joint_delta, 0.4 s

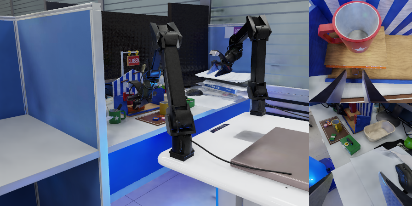R joints -40 90 68 -75 -54 -102, 285 -358 167, 43 66 -62, 84 -54 1, 87. L joints -34 116 75 -13 -19 -22, 438 76 37, 60 -5 -80, -8 -100 0, 31. Camera -442 910 365, 65 -71 -25, -74 -68 0

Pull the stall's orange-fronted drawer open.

R500500500500500500501 L500503500505508507499
